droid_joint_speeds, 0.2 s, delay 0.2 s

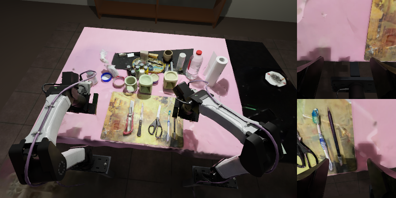R joints 37 90 67 -53 15 43, 254 -145 107, 33 -7 -94, -14 -99 3, 70. L joints 11 69 54 -56 4 11, 222 351 131, 34 0 -94, 0 -100 0, 86. Camera -101 20 845, 52 3 -85, 10 -99 2

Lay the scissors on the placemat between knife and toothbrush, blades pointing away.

[-0.18, -0.19, -0.09, -0.07, -0.07, -0.19, 0.06, 0.00, 0.00, 0.00, 0.00, 0.00, 0.00, 0.00]
